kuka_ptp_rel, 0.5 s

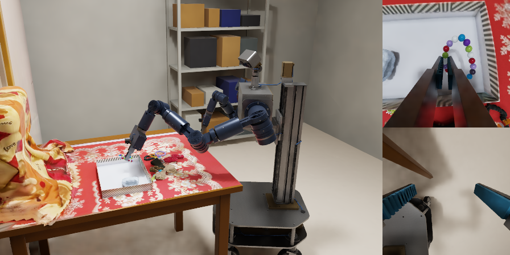R joints 115 -65 59 131 29 -120 -132, 390 -434 -82, 33 -1 -95, -3 -100 0, 92. L joints -156 -85 134 -63 -20 94 -51, 749 393 80, 47 16 -87, 32 -95 0, 7. Torso joints 403. Base. Head 28 41. Camera 316 2014 846, 6 -94 -34, -100 -6 0

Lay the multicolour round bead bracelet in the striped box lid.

R: GRIP(91.5)
L: PTP_REL {A1 1.70, A2 0.11, A3 0.43, A4 -0.46, A5 0.67, A6 -1.09, A7 -0.63}
L: GRIP(0.0)
